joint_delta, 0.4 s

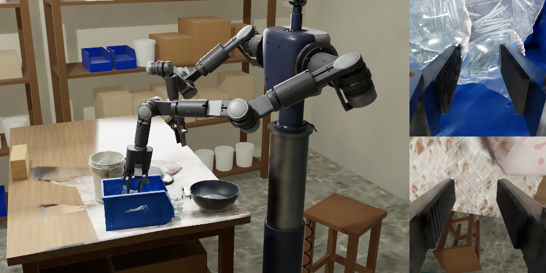R joints -42 74 53 -95 52 128 39, 403 -229 154, -15 -1 -99, 18 -98 -2, 38. L joints -149 -109 144 -30 -38 72 -125, 679 66 90, 15 -15 -98, 98 -11 17, 32. Camera 973 1687 908, -31 -89 -34, -94 33 0

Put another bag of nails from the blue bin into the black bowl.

R500500500500500500500502 L504529502424498545476495
